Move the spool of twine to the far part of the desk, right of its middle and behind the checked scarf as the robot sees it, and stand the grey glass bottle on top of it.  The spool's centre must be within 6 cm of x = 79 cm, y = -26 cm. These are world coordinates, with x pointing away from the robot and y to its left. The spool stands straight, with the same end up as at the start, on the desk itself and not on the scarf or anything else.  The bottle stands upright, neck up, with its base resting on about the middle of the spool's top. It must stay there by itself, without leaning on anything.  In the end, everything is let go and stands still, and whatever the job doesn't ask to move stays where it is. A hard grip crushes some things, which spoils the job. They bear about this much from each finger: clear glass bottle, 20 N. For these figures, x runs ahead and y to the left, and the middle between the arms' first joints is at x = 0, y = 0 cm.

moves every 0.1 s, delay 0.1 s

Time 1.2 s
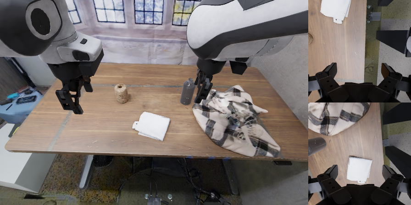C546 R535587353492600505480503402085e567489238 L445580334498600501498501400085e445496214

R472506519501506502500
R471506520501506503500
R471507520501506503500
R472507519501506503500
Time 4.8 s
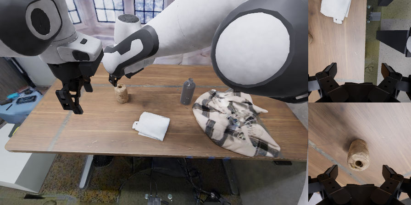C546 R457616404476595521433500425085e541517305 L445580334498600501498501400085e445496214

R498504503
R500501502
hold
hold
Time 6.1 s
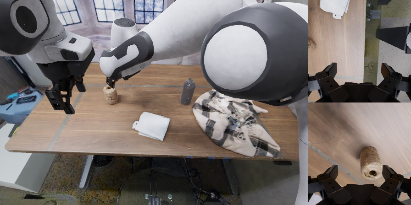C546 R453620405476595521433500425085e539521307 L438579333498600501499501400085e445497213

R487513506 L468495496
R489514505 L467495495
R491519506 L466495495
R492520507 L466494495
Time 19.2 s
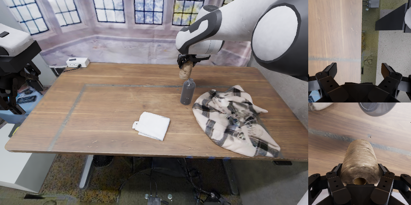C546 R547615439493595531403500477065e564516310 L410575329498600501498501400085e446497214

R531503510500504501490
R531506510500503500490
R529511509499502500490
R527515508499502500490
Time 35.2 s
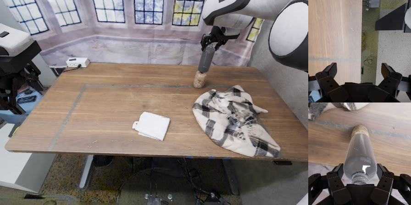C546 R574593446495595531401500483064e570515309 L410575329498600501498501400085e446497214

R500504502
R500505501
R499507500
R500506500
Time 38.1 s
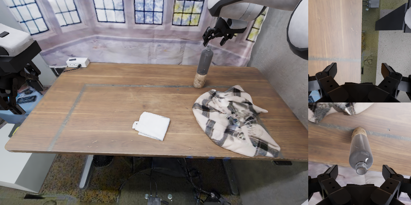C546 R575583440494595531401499483085e571508303 L410575329498600501498501400085e446497214

R505481476
R503491486
R501498495
R501503501
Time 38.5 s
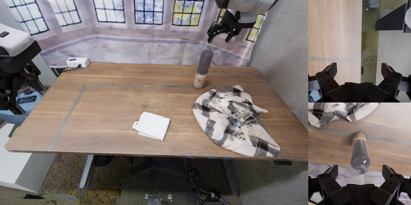C546 R576576433493595531401499483085e571502295 L410575329498600501498501400085e446497214

hold
R501498501
hold
hold
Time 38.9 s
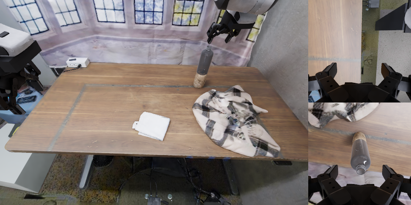C546 R576577433494595531401499483085e571503296 L410575329498600501498501400085e446497214

hold
hold
hold
hold
hold
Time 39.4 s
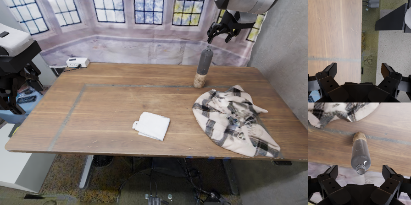C546 R576577433494595531401499483085e571503296 L410575329498600501498501400085e446497214

hold
hold
hold
hold
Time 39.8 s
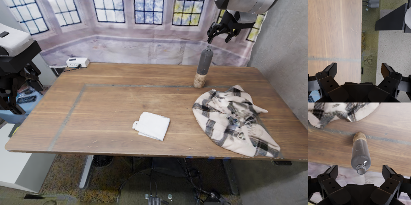C546 R577577433494595531401499483085e571503296 L410575329498600501498501400085e446497214

hold
hold
hold
hold
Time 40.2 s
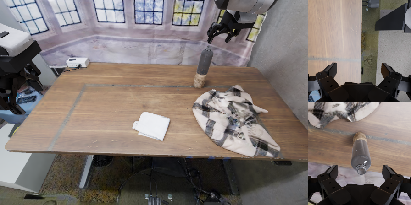C546 R577577433494595531401499483085e571503296 L410575329498600501498501400085e446497214

done
